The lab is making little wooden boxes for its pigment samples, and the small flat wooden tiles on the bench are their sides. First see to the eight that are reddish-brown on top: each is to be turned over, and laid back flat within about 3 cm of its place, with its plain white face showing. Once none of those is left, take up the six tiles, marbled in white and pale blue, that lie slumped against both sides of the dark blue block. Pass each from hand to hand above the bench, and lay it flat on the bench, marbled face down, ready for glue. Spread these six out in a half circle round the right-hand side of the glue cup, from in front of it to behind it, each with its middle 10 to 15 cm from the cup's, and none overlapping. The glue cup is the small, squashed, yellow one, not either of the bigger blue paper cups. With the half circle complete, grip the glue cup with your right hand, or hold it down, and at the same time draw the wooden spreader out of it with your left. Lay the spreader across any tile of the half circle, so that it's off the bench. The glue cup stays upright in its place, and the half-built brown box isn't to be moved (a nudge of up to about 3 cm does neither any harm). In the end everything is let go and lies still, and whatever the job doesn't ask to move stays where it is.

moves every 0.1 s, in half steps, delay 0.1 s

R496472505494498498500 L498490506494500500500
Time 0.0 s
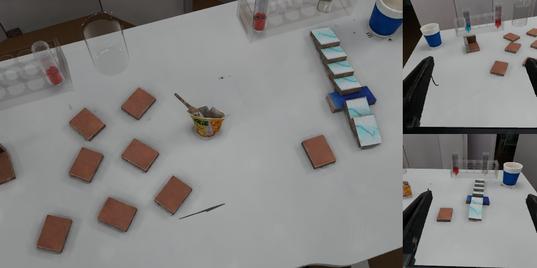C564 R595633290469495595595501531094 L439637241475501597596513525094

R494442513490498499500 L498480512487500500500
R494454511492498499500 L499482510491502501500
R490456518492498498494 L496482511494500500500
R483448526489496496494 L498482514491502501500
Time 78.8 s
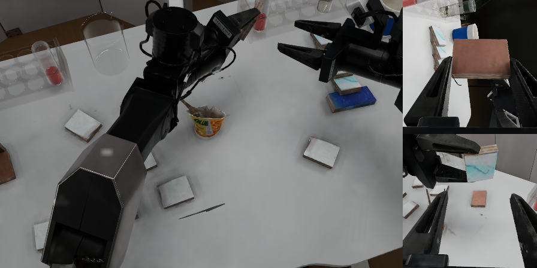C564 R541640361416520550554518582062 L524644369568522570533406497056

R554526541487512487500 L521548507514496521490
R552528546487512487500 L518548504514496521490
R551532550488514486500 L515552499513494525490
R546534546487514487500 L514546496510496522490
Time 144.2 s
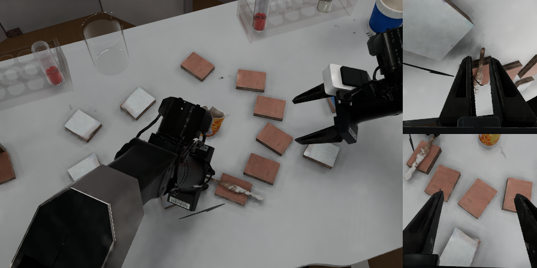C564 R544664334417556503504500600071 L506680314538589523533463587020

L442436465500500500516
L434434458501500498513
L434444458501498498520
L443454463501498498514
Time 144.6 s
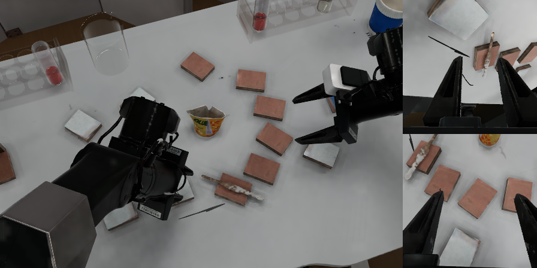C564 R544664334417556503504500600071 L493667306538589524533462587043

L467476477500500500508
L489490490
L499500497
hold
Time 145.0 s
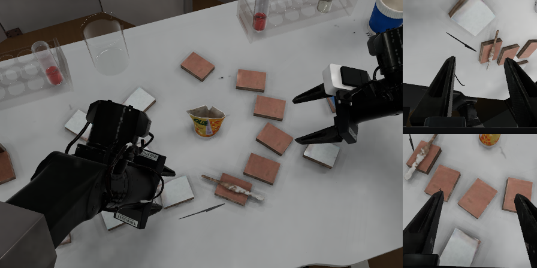C564 R544664334417556503504500600071 L489664304538589524532462587050

hold
hold
hold
hold
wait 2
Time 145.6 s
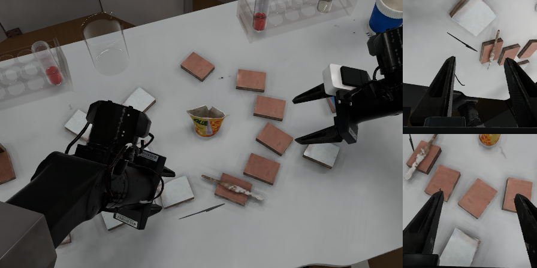C564 R544664334417556503504500600071 L489664303538589524533462587050

hold
hold
hold
hold
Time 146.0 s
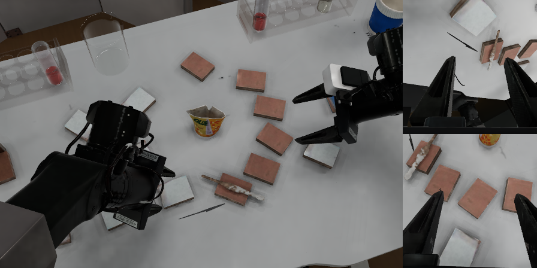C564 R544664334417556503504500600071 L489664303538589524533462587050

hold
hold
hold
hold
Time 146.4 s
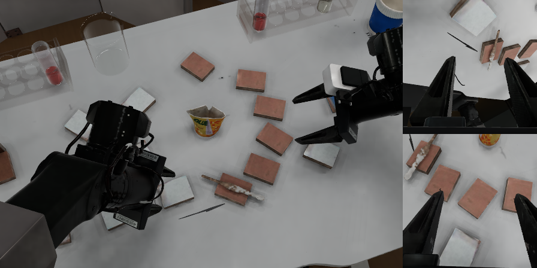C564 R544664334417556503504500600071 L489664303538589524533462587050

done
